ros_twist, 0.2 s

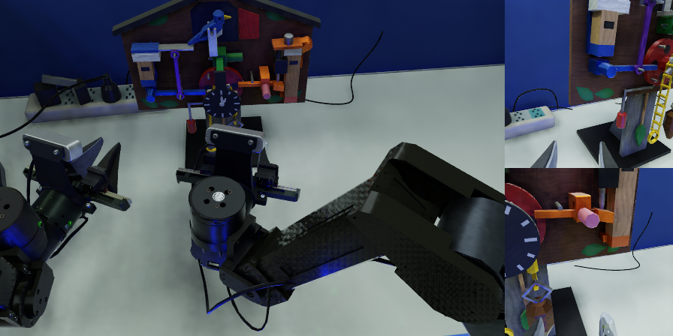R 438 -17 140, 95 -31 -2, -31 -95 -1, 34. L 445 190 151, 87 -47 11, -48 -88 5, 27. Camera -43 22 618, 68 -6 -73, -9 -100 0

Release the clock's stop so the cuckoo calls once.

right_twist: {linear: {x: -0.007, y: -0.075, z: 0.069}, angular: {x: 0.06, y: -0.06, z: 0.24}}
right_gripper: {position: 0.034}
left_twist: {linear: {x: 0.038, y: -0.084, z: -0.051}, angular: {x: 0.05, y: 0.08, z: 0.12}}
left_gripper: {position: 0.028}
